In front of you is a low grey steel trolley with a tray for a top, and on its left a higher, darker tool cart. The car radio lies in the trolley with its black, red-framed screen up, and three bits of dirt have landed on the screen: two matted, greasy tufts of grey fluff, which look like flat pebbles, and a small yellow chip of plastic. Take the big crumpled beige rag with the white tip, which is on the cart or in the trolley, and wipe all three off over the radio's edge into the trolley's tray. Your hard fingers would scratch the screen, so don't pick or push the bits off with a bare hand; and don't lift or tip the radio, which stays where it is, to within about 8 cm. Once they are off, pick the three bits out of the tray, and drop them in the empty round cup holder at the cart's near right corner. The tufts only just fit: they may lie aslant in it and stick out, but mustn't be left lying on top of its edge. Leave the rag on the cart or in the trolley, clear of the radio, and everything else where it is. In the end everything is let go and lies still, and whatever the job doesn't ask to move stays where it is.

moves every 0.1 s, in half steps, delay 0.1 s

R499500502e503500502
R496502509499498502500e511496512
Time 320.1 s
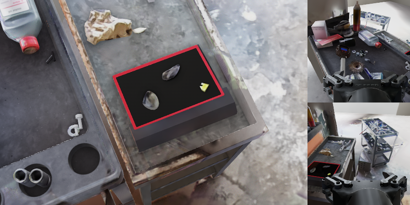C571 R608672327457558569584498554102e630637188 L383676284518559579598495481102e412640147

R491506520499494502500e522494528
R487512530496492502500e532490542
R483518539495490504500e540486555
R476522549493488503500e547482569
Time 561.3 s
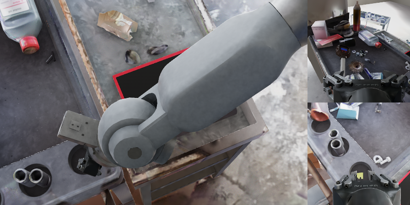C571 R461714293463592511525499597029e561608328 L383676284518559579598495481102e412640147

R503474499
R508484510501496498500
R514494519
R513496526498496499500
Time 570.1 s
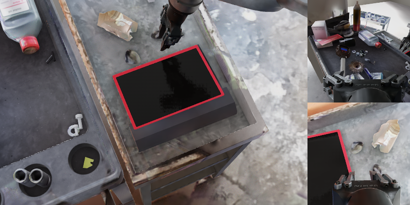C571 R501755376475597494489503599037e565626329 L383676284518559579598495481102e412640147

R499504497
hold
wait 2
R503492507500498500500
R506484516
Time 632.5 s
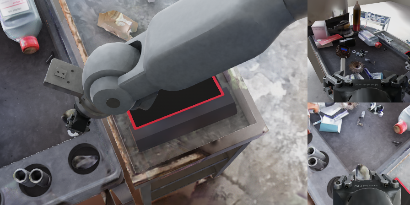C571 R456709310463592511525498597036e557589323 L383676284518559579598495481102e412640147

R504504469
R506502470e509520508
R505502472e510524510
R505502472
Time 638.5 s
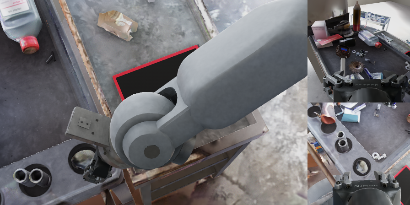C571 R468701290463592510524499597061e568597325 L383676284518559579598495481102e412640147

R518480498502500501515
R521478495500500500511
R519478494
R518476495e517462483
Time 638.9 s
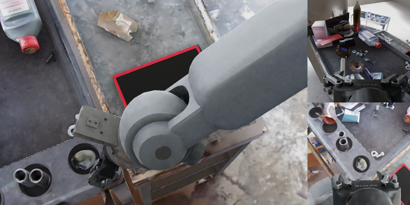C571 R471697289463592511524499597075e571591323 L383676284518559579598495481102e412640147

R512482496e509464484
R506494502
hold
hold
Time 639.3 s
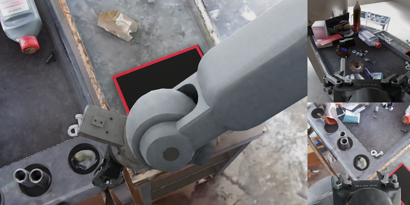C571 R473694289463592511524499597075e573587321 L383676284518559579598495481102e412640147

hold
hold
hold
hold
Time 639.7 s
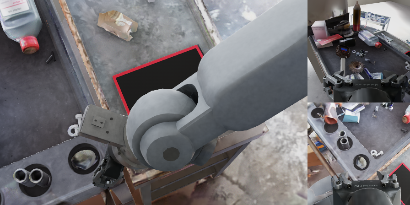C571 R473695289463592511524499597075e573587321 L383676284518559579598495481102e412640147

hold
hold
hold
hold
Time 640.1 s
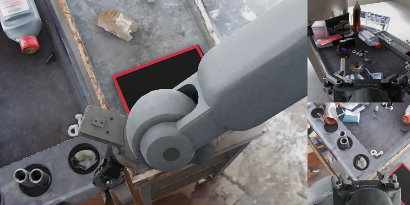C571 R473695289463592511524499597075e573587321 L383676284518559579598495481102e412640147

hold
hold
hold
hold
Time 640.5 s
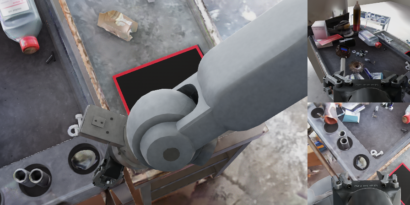C571 R473695289463592511524499597075e573587321 L383676284518559579598495481102e412640147

done
